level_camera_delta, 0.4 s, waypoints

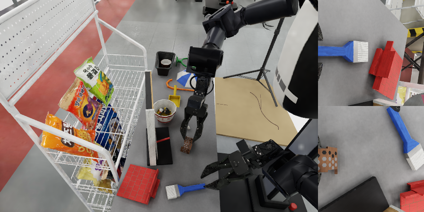R 123 712 498, -19 86 -46, -92 0 39, 33. L 163 717 315, -80 58 -15, -18 0 98, 35. Camera 763, -1 71 70, 100 1 0

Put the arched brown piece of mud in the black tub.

R500475501500500500467 L500500500500500500499
